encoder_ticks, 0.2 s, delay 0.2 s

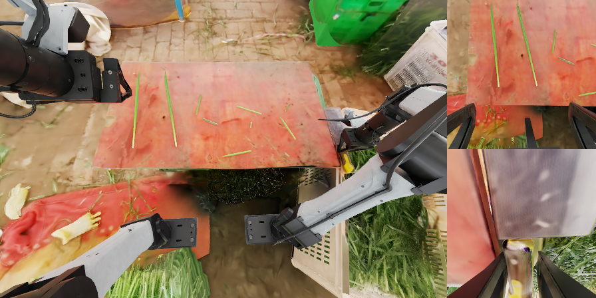R joints -46 125 91 -62 5 -45, 254 -467 14, -13 2 -99, -2 -100 -2, 33. L joints 13 77 98 -83 7 12, 278 225 311, 47 -1 -88, -1 -100 0, 97. Camera 52 1 562, 37 -3 -93, -4 -100 2
1520,3473,3083,1343,2100,1536,33,2200,2922,3159,1103,2125,2184,97

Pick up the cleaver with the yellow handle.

1521,3482,3074,1370,2101,1537,48,2200,2922,3159,1103,2125,2184,98
